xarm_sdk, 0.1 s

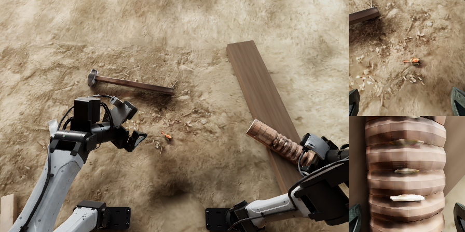R 197 -493 81, 20 28 -94, 80 -60 0, 98. L 276 114 182, 41 -55 -73, -65 -74 20, 98. Camera 27 -22 853, 40 0 -92, 1 -100 0
right.set_servo_cartesian([197.0, -493.5, 80.7, -179.8, -19.9, 53.4])
right.set_gripper_position(850)
left.set_servo_cartesian([276.0, 114.5, 182.2, 164.8, -41.1, -31.2])
left.set_gripper_position(850)

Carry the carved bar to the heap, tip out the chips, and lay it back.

right.set_servo_cartesian([197.1, -491.8, 80.1, -179.6, -20.1, 53.3])
